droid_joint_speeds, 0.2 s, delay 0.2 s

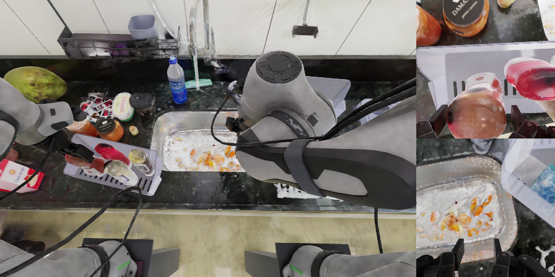R joints 16 -12 13 -157 -10 154 47, 390 -113 310, 21 -3 -98, -17 -99 -1, 44. L joints -18 -33 45 -167 34 137 10, 306 418 295, 1 -1 -100, -26 -97 0, 83. Camera 74 -3 863, 47 2 -88, 2 -100 -1

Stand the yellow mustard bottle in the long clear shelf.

[0.00, 0.00, 0.00, 0.00, 0.00, 0.00, 0.00, 0.50, 0.00, 0.00, 0.00, 0.00, 0.00, 0.00, 0.00, 0.04]
